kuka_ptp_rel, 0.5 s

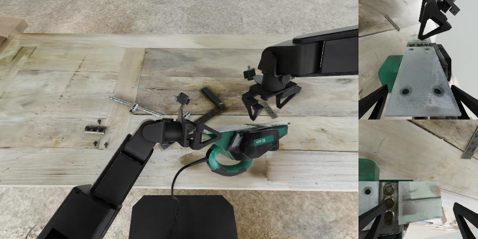R joints -86 41 118 -99 -101 -33 76, 485 -247 133, -31 -17 -94, 41 -91 2, 99. L joints 3 -9 -28 99 70 -14 -59, 413 -64 128, 7 -97 -25, -55 -25 80, 91. Torso joints 40. Base. Camera 217 24 547, 50 0 -87, 0 -100 0

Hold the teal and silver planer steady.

R: PTP_REL {A1 0.39, A2 0.00, A3 0.16, A4 -0.16, A5 0.00, A6 -0.16, A7 -0.16}
L: PTP_REL {A1 0.11, A2 0.36, A3 -0.22, A4 -0.04, A5 -0.50, A6 -0.41, A7 0.42}
L: GRIP(65.3)
